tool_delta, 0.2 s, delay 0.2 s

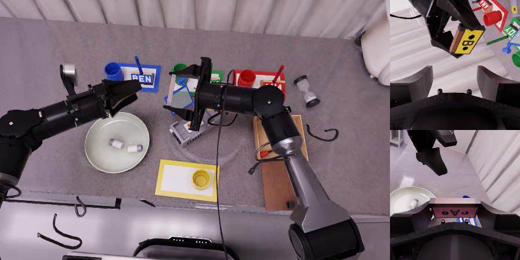R -49 517 293, -90 32 30, 17 -38 91, 72. L -131 475 268, 84 21 50, -32 93 15, 61. Camera 762, 1 94 35, 100 -1 0

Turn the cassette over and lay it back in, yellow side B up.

R531504508493515535460 L500500500500500500499
